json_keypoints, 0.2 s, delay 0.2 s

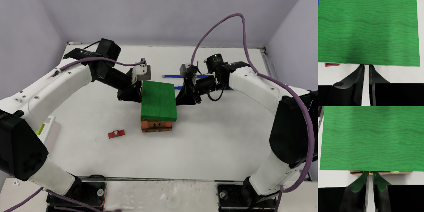R 322 -60 133, -15 91 -38, 98 9 -18, 8. L 319 84 159, -2 -74 -68, -99 -10 13, 6. Camera 9 3 706, 45 1 -89, 2 -100 -1
{"right": {"points": [340.4, -169.8, 178.6, 308.9, -61.5, 135.4, 335.9, -59.0, 130.5]}, "left": {"points": [321.4, 172.9, 240.4, 306.2, 83.2, 161.0, 331.7, 85.7, 157.6]}}

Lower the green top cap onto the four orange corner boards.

{"right": {"points": [334.5, -157.1, 193.9, 304.6, -46.4, 156.0, 331.7, -42.7, 155.1]}, "left": {"points": [304.9, 161.3, 229.9, 290.9, 70.8, 151.3, 316.8, 72.3, 149.2]}}
